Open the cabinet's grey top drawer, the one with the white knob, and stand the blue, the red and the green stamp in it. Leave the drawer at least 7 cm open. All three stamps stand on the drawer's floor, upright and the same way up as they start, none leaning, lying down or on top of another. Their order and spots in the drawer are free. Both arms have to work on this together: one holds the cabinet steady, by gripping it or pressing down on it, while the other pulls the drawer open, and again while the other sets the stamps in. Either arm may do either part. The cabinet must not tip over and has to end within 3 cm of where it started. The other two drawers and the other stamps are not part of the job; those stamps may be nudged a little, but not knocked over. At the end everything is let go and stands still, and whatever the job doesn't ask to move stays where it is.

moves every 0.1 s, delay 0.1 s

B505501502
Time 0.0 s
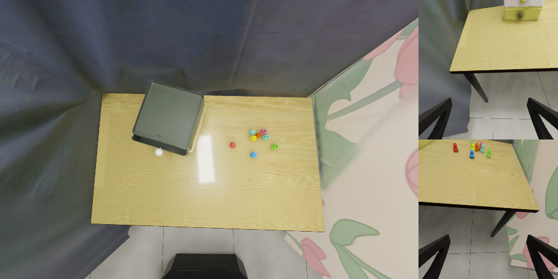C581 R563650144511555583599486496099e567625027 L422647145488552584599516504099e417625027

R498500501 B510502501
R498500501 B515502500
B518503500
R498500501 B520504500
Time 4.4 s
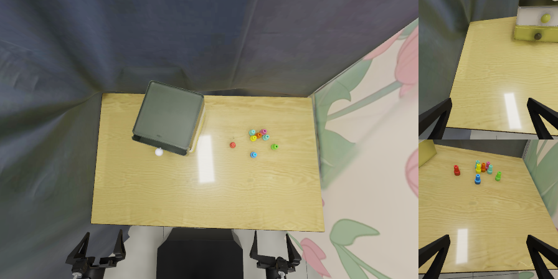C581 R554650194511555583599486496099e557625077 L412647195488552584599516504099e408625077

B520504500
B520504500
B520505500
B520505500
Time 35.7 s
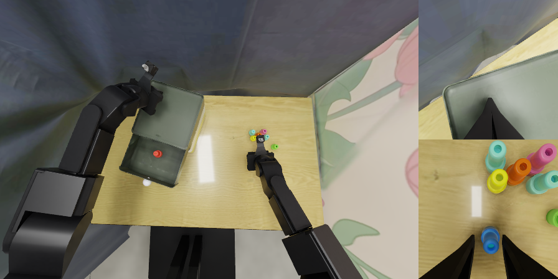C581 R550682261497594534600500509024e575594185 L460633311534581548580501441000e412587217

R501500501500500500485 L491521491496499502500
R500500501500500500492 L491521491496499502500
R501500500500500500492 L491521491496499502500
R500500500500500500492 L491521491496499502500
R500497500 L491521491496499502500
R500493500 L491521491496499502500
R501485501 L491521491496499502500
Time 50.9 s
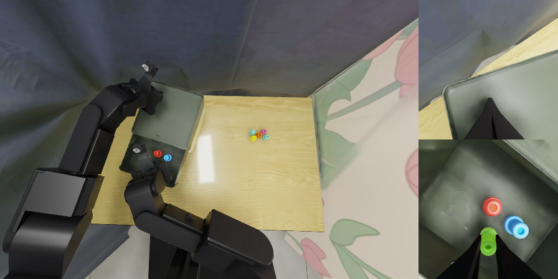C581 R456644250489594533595500532018e529605202 L460633311534581548580501441000e412587217

R502503499 L491521491496499502500
R501502499 L491521491496499502500
R501502500 L491521491495499502500
R501502500 L491521491495499502500
R501502500 L491521491496499502500
R501502500 L491521491496499502500
L491521491496499502500
L491521491496499502500
R501501500500500500516 L491521491495499502500
R501501500500500500516 L491521491496499502500
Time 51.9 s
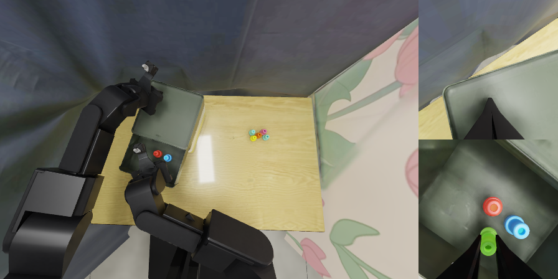C581 R456644249489594533595500532018e529605202 L460633311534581548580501441000e412587217

R501501500500500500513 L491521491496499502500
L491521491495499502500
L491521491496499502500
L491521491496499502500
L491521491496499502500
R500497500 L491521491496499502500
R500493500502500501500 L491521491496499502500
R499486500505500501500 L491521491495499502500
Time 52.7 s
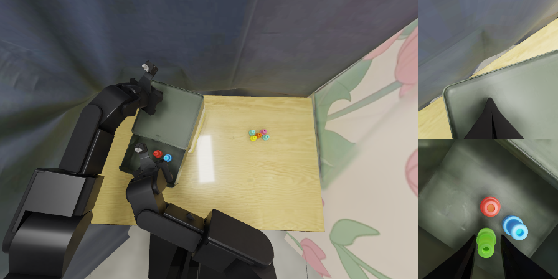C581 R457645250489594533595500531031e529604202 L460633311534581548580501441000e412587217

R499481500506499502500e506492508 L491521491496499502500
R497472499510498504500e509490509 L492516493496499502500
R498461503515498504500 L492511496496499502500
R496451498517499505500 L493497499496499502500
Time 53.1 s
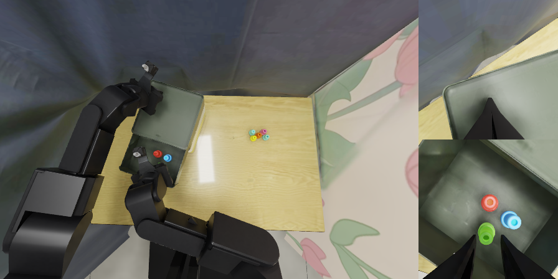C581 R458637249487589543595500530031e532603203 L460633311534581547580501441000e412586217

R494449488515498506500 L494484502496499502500
R494460482508497504500 L494469501
R496471483504497502500e503481518 L495457500
R497481490503498501500e501479519 L496455503505500498500
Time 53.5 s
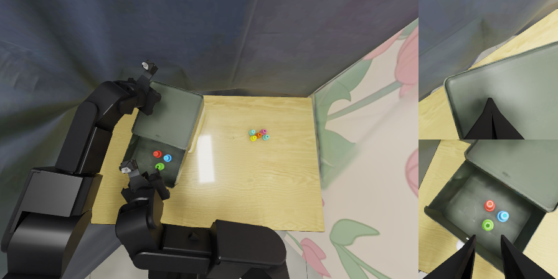C581 R458624244483583553596501530031e534601205 L458629309530586541580500441000e412586217

R498486493502497499500 L497469500504500498500
R498493496 L498482499
R497495498 L498488500e493499500
R498494501e499489510 L498491501e493497501
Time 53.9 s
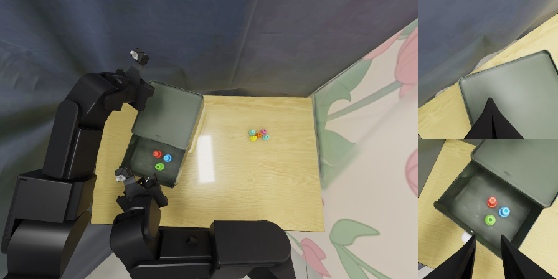C581 R457621242483583553595500531031e535596209 L458619308532584543580500441000e410587216

R498494502e499489510 L495494502
R498494502 L498494502
R499496501 L500494502
R500497501 L500494502
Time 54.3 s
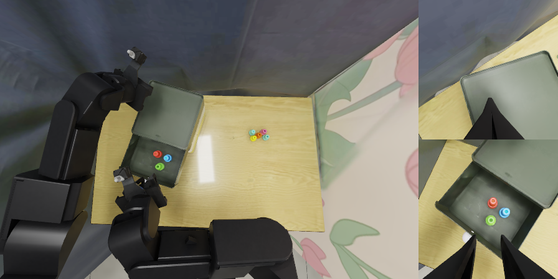C581 R457621242482583553595500532031e534594211 L457619308532584544581500441000e409587216

L500494502
L499495502
L499497501
hold
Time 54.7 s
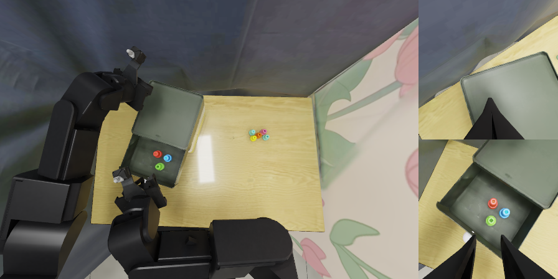C581 R457620242482582554595500532031e535594211 L456618308532584544581500441000e409587216

hold
hold
hold
hold
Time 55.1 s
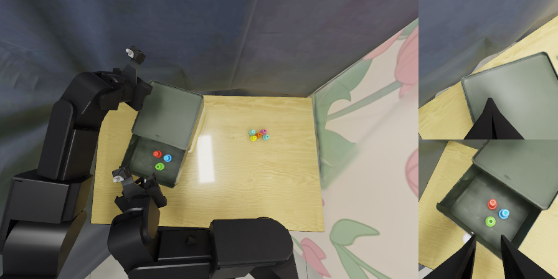C581 R457620242482582554595500532031e535593211 L456618308532584544581500441000e408587216

hold
hold
hold
hold
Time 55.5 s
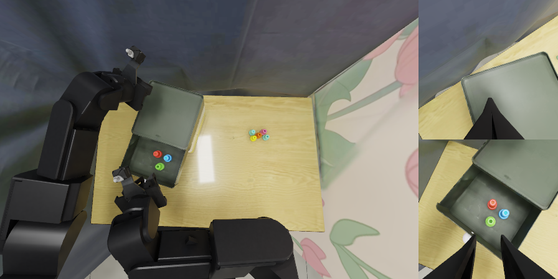C581 R457620242482582554595500532031e535593211 L456618308532584544581500441000e408587216

hold
hold
hold
hold
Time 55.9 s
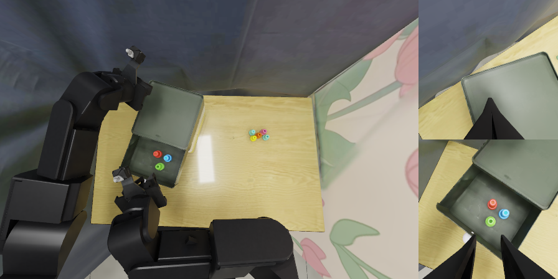C581 R457620242482582554595500532031e535593211 L456618308532584544581500441000e408587216

hold
hold
hold
hold
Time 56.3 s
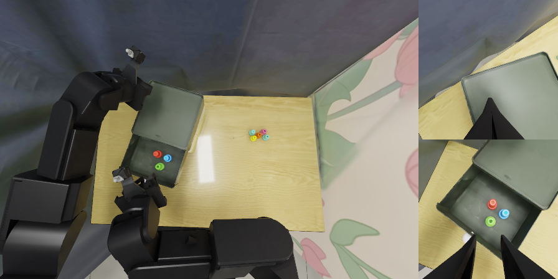C581 R457620242482582554595500532031e535593211 L456618308532584544581500441000e408587216

done
